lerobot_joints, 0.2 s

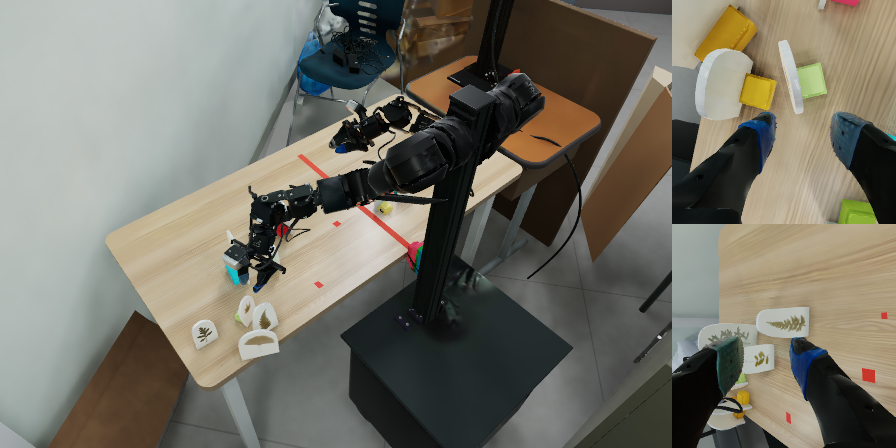R joints 26 10 -33 92 70 -33 -44, 366 52 224, 52 65 -55, 2 -65 -76, 27. L joints -42 -1 -74 68 38 40 54, 207 446 106, -17 49 -85, 97 24 -6, 35. Camera -435 716 1048, 52 -43 -74, -64 -77 0
{"right_j1.pos": 25.5, "right_j2.pos": 9.8, "right_j3.pos": -33.0, "right_j4.pos": 91.7, "right_j5.pos": 70.0, "right_j6.pos": -33.1, "right_j7.pos": -43.5, "right_grip.pos": 28, "left_j1.pos": -41.7, "left_j2.pos": -0.8, "left_j3.pos": -73.7, "left_j4.pos": 68.3, "left_j5.pos": 38.4, "left_j6.pos": 39.8, "left_j7.pos": 54.0, "left_grip.pos": 37}

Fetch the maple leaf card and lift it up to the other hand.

{"right_j1.pos": 25.5, "right_j2.pos": 9.8, "right_j3.pos": -33.0, "right_j4.pos": 91.7, "right_j5.pos": 70.0, "right_j6.pos": -33.1, "right_j7.pos": -43.5, "right_grip.pos": 29, "left_j1.pos": -40.6, "left_j2.pos": -4.1, "left_j3.pos": -75.5, "left_j4.pos": 62.3, "left_j5.pos": 34.0, "left_j6.pos": 39.6, "left_j7.pos": 49.0, "left_grip.pos": 36}
